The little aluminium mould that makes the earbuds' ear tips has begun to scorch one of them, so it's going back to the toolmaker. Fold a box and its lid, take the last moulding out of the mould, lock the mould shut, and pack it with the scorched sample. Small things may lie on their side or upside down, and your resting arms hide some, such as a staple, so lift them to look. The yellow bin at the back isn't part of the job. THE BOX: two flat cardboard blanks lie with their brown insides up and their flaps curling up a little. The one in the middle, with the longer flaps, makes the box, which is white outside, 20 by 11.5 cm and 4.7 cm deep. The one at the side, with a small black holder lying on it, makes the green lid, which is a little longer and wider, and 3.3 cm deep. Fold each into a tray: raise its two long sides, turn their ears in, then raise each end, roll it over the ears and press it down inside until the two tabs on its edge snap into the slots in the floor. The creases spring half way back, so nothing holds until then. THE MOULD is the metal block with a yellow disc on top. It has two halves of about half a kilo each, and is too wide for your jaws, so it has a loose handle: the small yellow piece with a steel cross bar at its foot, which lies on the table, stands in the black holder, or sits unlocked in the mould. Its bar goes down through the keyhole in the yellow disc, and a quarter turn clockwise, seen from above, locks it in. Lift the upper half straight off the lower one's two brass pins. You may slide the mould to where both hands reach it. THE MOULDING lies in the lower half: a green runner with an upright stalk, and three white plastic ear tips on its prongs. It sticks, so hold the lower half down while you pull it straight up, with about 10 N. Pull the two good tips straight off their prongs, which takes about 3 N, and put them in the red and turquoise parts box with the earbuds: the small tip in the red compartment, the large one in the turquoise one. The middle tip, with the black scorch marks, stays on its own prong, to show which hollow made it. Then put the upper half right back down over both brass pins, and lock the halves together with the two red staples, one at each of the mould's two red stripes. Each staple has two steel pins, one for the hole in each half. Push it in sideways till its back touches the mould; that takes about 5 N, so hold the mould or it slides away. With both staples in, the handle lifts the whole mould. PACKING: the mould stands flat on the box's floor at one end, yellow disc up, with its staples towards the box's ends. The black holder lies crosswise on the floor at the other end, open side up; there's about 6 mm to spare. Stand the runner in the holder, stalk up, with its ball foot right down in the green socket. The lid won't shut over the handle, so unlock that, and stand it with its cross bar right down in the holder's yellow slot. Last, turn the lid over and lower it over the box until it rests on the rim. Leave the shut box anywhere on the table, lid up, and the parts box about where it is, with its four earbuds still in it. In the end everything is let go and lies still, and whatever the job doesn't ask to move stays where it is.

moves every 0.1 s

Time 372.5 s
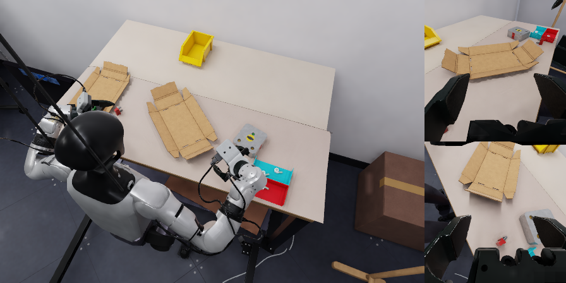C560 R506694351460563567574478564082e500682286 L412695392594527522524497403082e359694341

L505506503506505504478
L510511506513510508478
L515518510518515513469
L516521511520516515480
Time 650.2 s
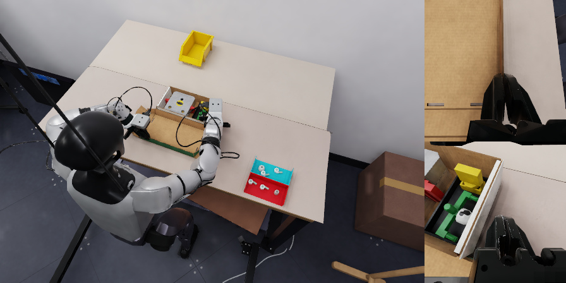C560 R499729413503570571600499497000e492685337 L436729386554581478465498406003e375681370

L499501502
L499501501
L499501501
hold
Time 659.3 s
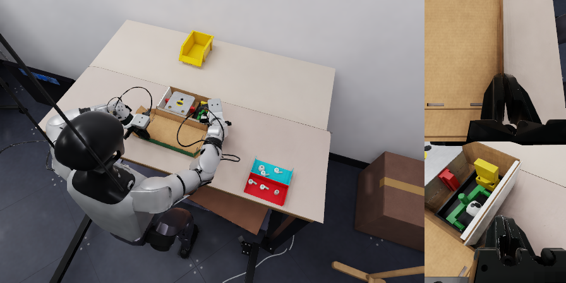C560 R496729412487569571598500518000e491686338 L436729386554581478465498406003e375681370

hold
R499499502
R499498502 L499501501
R499498501 L499501501
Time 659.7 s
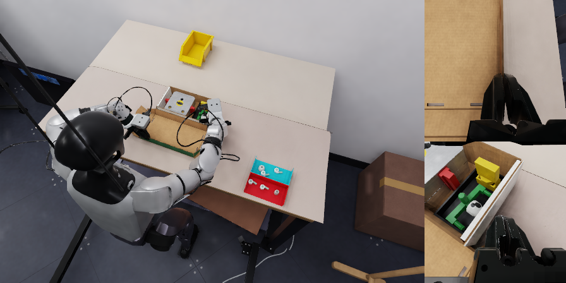C560 R496729412487570570598499518000e491685338 L436729386554581478465498406003e375681370

hold
L499501502
R498499496 L499501502
R496500492 L499501501
R497500487
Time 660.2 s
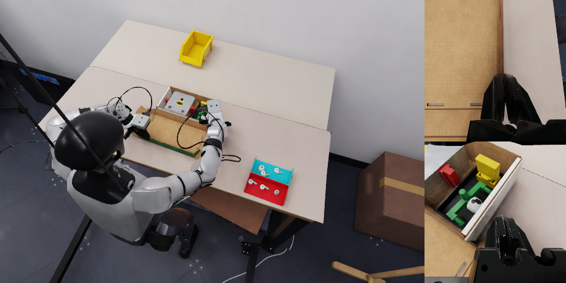C560 R496729410488570570598498519000e493686336 L436729386554581478465498406003e375681370

R498500486 L499501501
R500500484499503501500 L499501502
R500501484499507501500 L499501502
R498502482498513502500 L499501502
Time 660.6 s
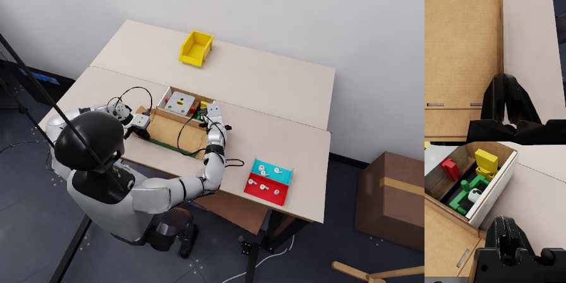C560 R497728406493569572599496513000e496688330 L436729386554581478465498406003e375681370

R496503481497519502500
R494504480496522503500 L499501501
R492504480496522503500
R489505479496517503500
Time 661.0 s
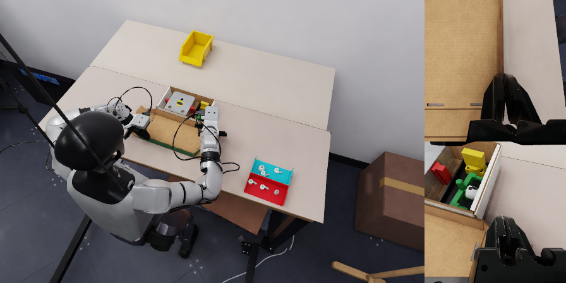C560 R496726402511569571599497488000e495693325 L436729386554581478465498406003e375681370

R486505477496512503500
R484506479496505502500 L499501502
R483506483497502502500 L499501501
R489494484
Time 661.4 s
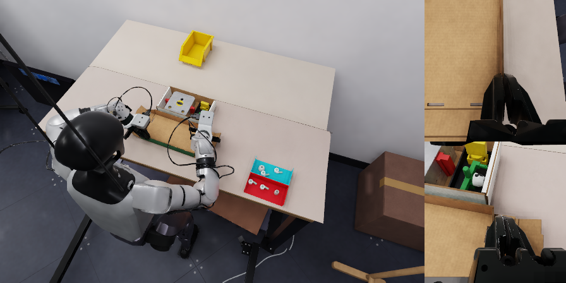C560 R492727396516572568598497481000e494697321 L436729386555581479465499406003e375681370

R495481485
R499473477 L498501500
R498477468
R504483465500500506500e504503474
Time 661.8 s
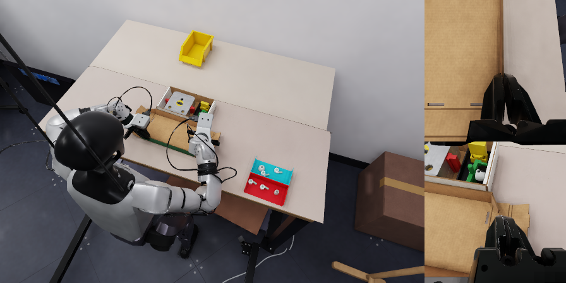C560 R492720388515573567598498480000e496697317 L436729386555581479465499406003e375681370

R512487469501501510500e505500472
R524492476501503515500
R530495481502504518500
R533498485501506521500
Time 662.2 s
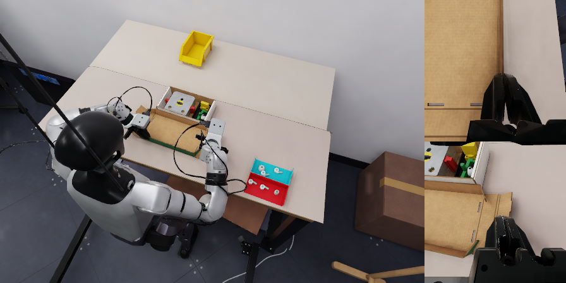C560 R499717380504573568597514478000e498695309 L436729386555581479465499406003e375681370

R536500484500507522500
R528510488500507521500
R518521490500507520500
R510520494500506514500
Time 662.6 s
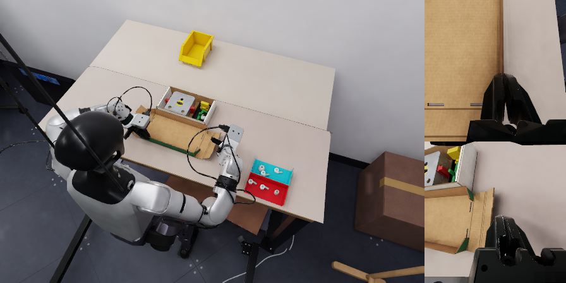C560 R507720377491573568589536473000e500692306 L436729386555581479465499406003e375681370

R505518496500504510500
R500517497499503507500
R498519497499503506500
R499517497499503505500
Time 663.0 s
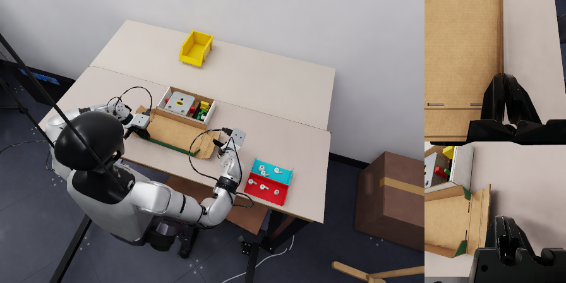C560 R506724378487571569585544471000e499694306 L436729386555581479465499406003e375681370

R500515497499502504500
R500513497498502504500
R500513496498502504500
R499512497499502504500
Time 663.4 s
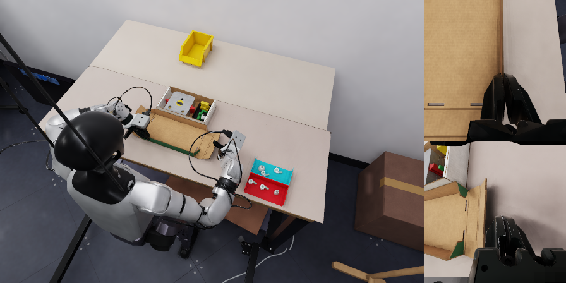C560 R505728378485571568583546470000e498695306 L436729386555581479465499406003e375681370

R500511498500502504500
R500509497499502503500
R501507495
R501504496
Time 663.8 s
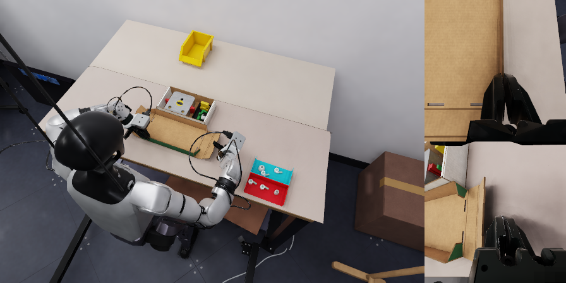C560 R505729378484571569582548469000e498696307 L436729386555581479465499406003e375681370

R501504496
R501504496
R501504496
R501503496
R501501498
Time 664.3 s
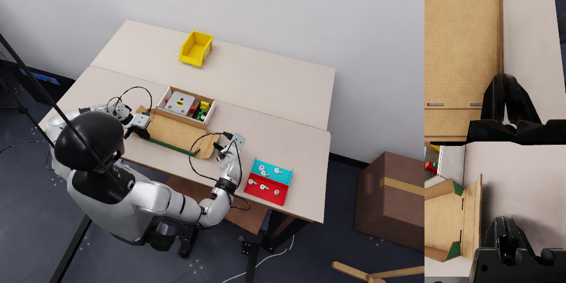C560 R505730377484572568582548468000e498696306 L436729386555581479465499406003e375681370

hold
hold
hold
hold
R485501507500499500514
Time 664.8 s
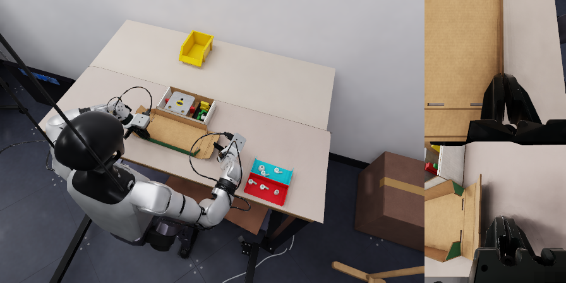C560 R505730377484572568581549467001e497696306 L436729386555581479465499406003e375681370

R470502513500499500509
R465496515501497501524
R470489513501497503517
R481482509501497503529
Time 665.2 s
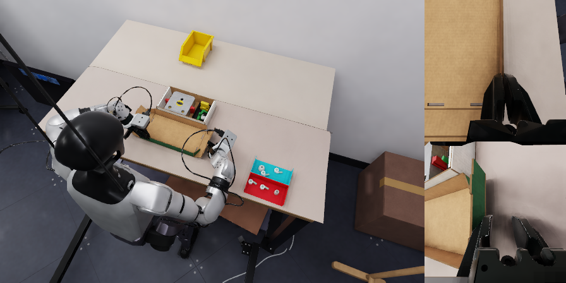C560 R496730381482572567580551467029e494700309 L436729386555581479465499406003e375681370

R487477506501497503519
R485480506502497502513
R479486508502497501500
R476493510502497501500
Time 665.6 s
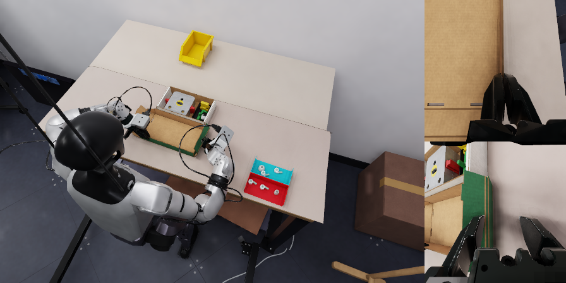C560 R493726382481572567579552467046e494700311 L435729386555581479465499406003e375681370

R475496510502497502500
R478499509502496504490
R481500507501496507490
R484501506501496507486
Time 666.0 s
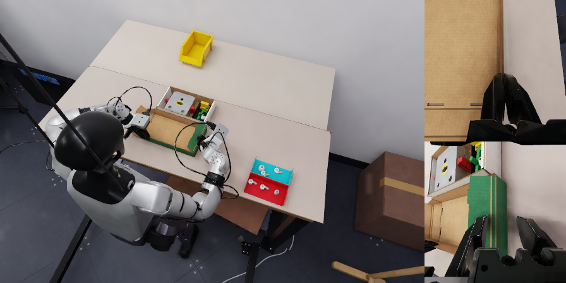C560 R487725385475569568576557470035e491702313 L435729386555581479465499406003e375681370

R484504504500496507491
R487505503500499493493e487510504
R490506502500502480500e483514501
R495505500501504470495
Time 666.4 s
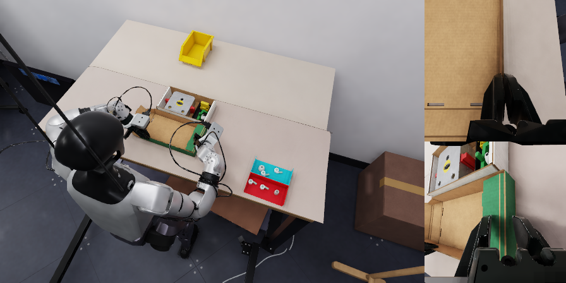C560 R484726386478569569578555470027e488704314 L435729386555581479465499406003e375681370

R499505498501505466500
R499507498501504466495
R499508498501504466500
R499511498501502467500
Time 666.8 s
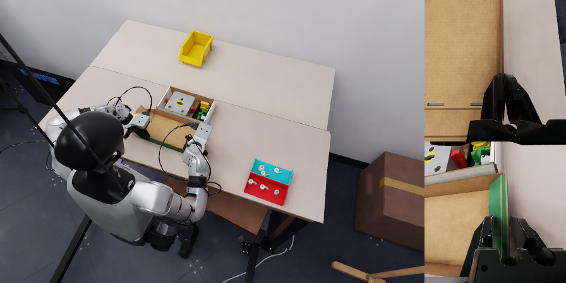C560 R484728386508570571591524466022e484708312 L435729386555581479465499406003e375681370

R498512499502501468500
R500509498502500478490
R502505497501500488490
R502502497500500496482
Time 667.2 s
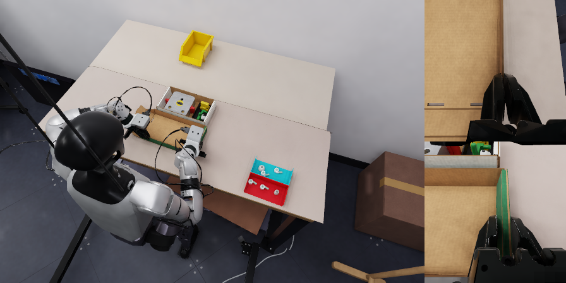C560 R484731386526564573594501465011e482709310 L435729386555581479465499406003e375681370

R502501498500500497486
R500501498500500498492
R500501499500499498492
R500501498499499498492
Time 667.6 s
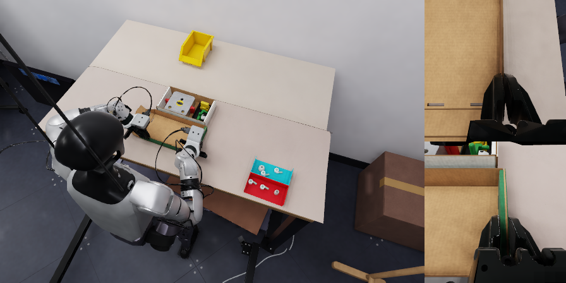C560 R485731386527563573594501465009e482709309 L436729386555581479465499406003e375681370

hold
R500501498
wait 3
L501500502500500500509
L502499505
L502499505500500500515
L503498504502501499515
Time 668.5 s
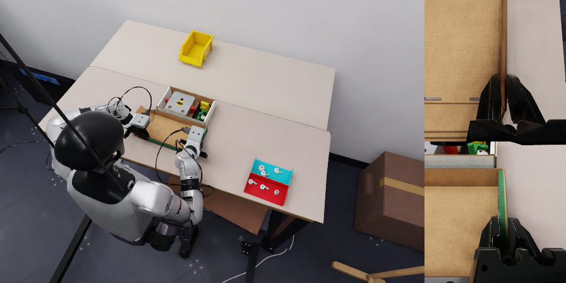C560 R485731386527563572594500465008e482709309 L434730387552583479468496405012e375680370

L498479503503502497509
L492463501502503496500
L489462499502491493483
L494471495501480490483
